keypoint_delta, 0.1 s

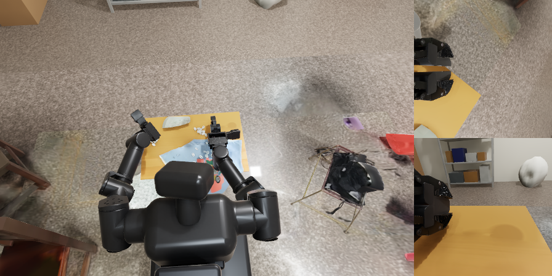R 20 1278 815, -8 48 87, 5 87 -48, 0. L -394 1288 737, -42 80 43, 72 0 69, 10. Camera 1318, -1 88 48, 100 1 0

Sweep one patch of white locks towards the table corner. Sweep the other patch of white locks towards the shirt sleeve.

R496510502499500499499500499 L499508502497499497504499503
